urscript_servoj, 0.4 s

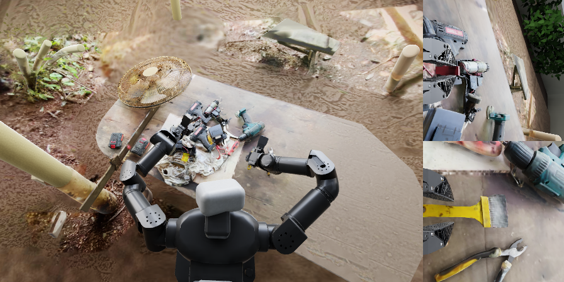R joints -110 -48 133 -118 -158 -13 -54, 472 -210 34, 33 -8 -94, -40 -91 -6, 33. L joints -63 40 -68 -75 54 20 -2, 722 131 111, 78 -46 -42, -58 -79 -20, 14. Camera -103 11 1341, 48 2 -88, 3 -100 -1
servoj([-1.9120, -0.8337, 2.3230, -2.0511, -2.7601, -0.2306, -0.9453]) # right
rq_move(163) # right
servoj([-1.0923, 0.6977, -1.1890, -1.3149, 0.9476, 0.3440, -0.0357]) # left
rq_move(216) # left

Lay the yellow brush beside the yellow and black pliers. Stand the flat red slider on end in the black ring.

rq_move(203) # right
servoj([-1.0223, 0.6551, -1.1530, -1.2782, 1.1590, 0.2933, 0.2457]) # left
rq_move(231) # left
